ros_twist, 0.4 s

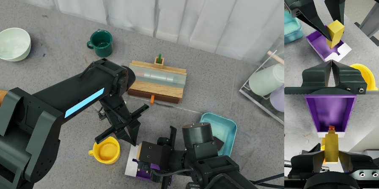R 298 11 126, -2 72 -69, -100 -3 0, 32. L 339 56 92, -45 -46 -76, -77 64 7, 0. Camera 210 0 780, 38 9 -92, 24 -97 0

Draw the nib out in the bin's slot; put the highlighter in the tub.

right_twist: {linear: {x: 0.002, y: -0.003, z: -0.002}, angular: {x: -0.01, y: 0.00, z: -0.01}}
right_gripper: {position: 0.000}
left_twist: {linear: {x: 0.001, y: 0.001, z: 0.000}, angular: {x: 0.00, y: 0.00, z: 0.00}}
left_gripper: {position: 0.000}
